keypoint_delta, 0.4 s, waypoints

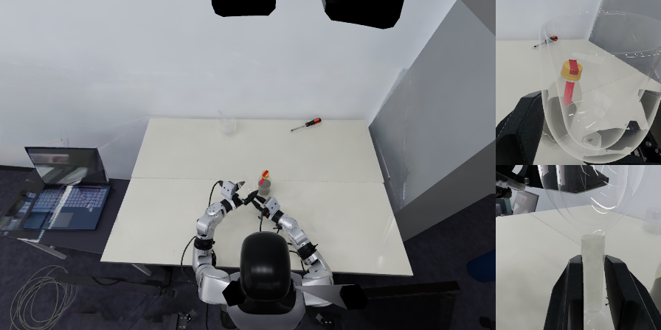R 9 923 479, -76 -1 65, 65 -6 76, 13. L -9 859 491, 73 9 68, 68 -27 -68, 68. Camera 1043, -1 82 57, 100 2 0

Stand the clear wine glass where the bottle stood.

R499500500482501478517498520 L501498500473509529528487473
